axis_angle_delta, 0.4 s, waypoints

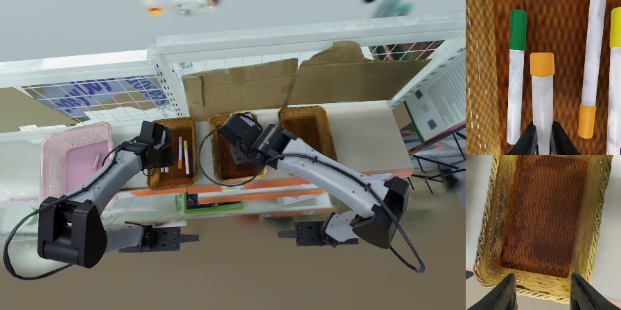R 261 -33 202, 41 14 -90, 28 -96 -2, 40. L 283 260 61, 26 1 -97, 7 -100 1, 11. Camera 1 -6 846, 35 1 -94, -4 -100 -3

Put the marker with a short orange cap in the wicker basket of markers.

right position: 0.0 0.0 0.0; rotation: -0.30 0.49 -0.82 0.1; gripper: 4.0
left position: -1.0 -0.3 -2.8; rotation: 0.28 0.92 -0.27 1.6; gripper: 0.0
